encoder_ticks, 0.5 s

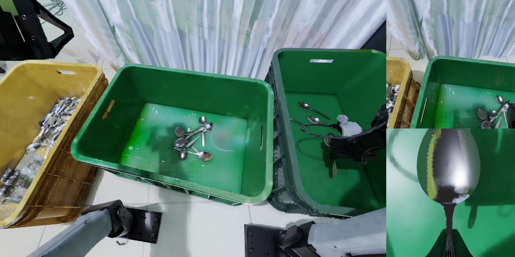R joints -35 110 67 -44 0 -34, 281 -431 103, 5 -4 -100, -3 -100 4, 5. L joints 19 67 102 -69 14 10, 275 283 521, 84 3 -54, 3 -100 0, 98. Camera 56 -3 653, 46 11 -88, 12 -99 -6
1646,3299,2811,1552,2048,1666,5,2267,2807,3210,1260,2211,2159,98

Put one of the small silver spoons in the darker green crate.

1598,3468,2851,1640,2048,1600,0,2267,2807,3210,1260,2211,2159,98
